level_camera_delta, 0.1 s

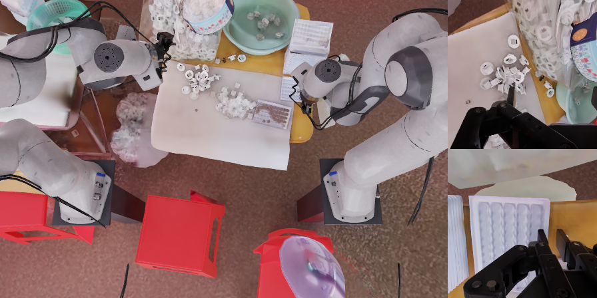R 295 1229 540, 2 99 16, -11 16 -98, 18. L -182 1013 604, 26 82 50, 39 -57 73, 86. Camera 1251, 0 96 28, 100 0 0

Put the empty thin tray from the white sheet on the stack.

R514502486498501499499 L500500500500500500500
